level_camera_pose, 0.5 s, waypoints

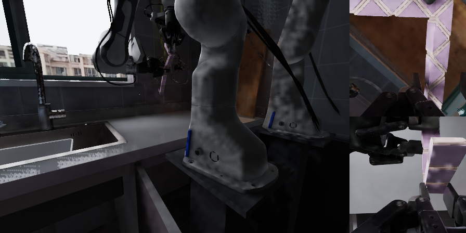R -13 -183 772, -5 100 0, 87 4 50, 22. L -43 -107 815, 90 0 44, 31 70 -64, 47. Camera 183, 0 19 98, 100 0 0
R497454443495600500587504550022 L489473454590500544531570436047

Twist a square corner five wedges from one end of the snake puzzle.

R497454442496600499587504550000 L487480460594492533528571435046
